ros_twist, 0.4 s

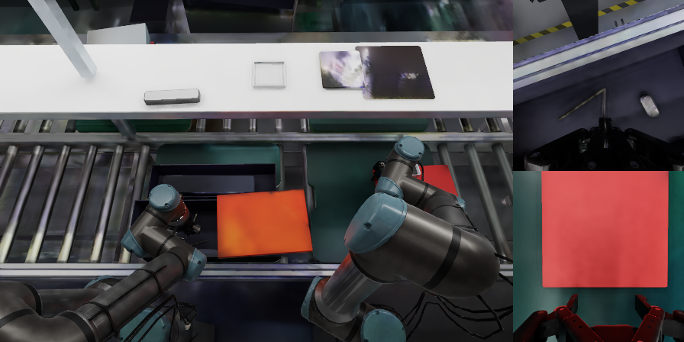R 469 -413 37, 0 0 -100, -100 -5 0, 86. L 321 260 39, 0 0 -100, 33 94 0, 4. Camera -6 0 1153, 45 2 -89, 1 -100 -2

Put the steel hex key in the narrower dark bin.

right_twist: {linear: {x: 0.000, y: 0.000, z: 0.000}, angular: {x: 0.00, y: 0.00, z: 0.00}}
right_gripper: {position: 0.086}
left_twist: {linear: {x: 0.016, y: -0.036, z: 0.156}, angular: {x: -0.20, y: 0.04, z: -0.68}}
left_gripper: {position: 0.000}
